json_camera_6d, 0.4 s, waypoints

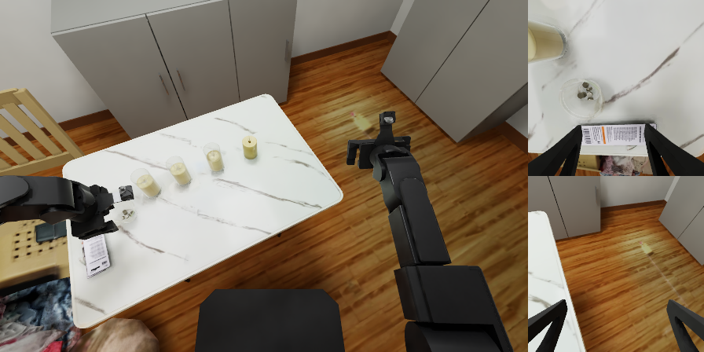R 288 -90 638, 7 -47 88, 99 -6 -11, 99. L -385 107 591, 3 39 92, 40 84 -37, 59. Base. Camera 686, 0 -50 -87
{"right": {"position": [0.288, -0.090, 0.638], "rotation": [-0.101, -0.880, -0.463, 0.993, -0.057, -0.106], "gripper": 0.099}, "left": {"position": [-0.385, 0.107, 0.591], "rotation": [0.917, -0.377, 0.131, 0.398, 0.840, -0.367], "gripper": 0.059}, "base": [0.000, 0.000, 0.000]}

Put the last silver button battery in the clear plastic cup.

{"right": {"position": [0.288, -0.090, 0.638], "rotation": [-0.101, -0.880, -0.464, 0.993, -0.057, -0.106], "gripper": 0.099}, "left": {"position": [-0.386, 0.109, 0.589], "rotation": [0.916, -0.378, 0.134, 0.400, 0.839, -0.370], "gripper": 0.060}, "base": [0.000, 0.000, 0.000]}
